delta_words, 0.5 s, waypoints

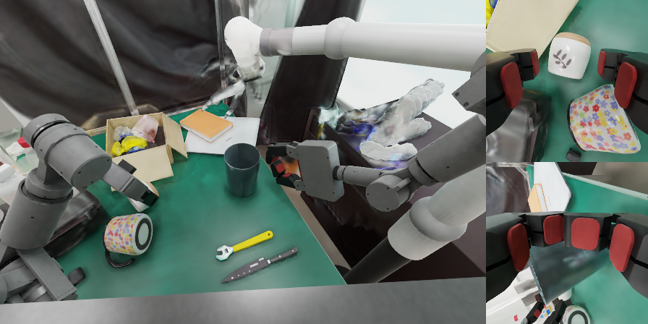R 102 660 592, -58 54 61, 27 83 -48, 0. L -355 647 454, -12 91 40, 81 32 -50, 106. Base. Head -3 48. Camera 766, 0 74 67, 100 0 0

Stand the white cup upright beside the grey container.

L left 11 down 67 away 20 ccw 1 B500500500
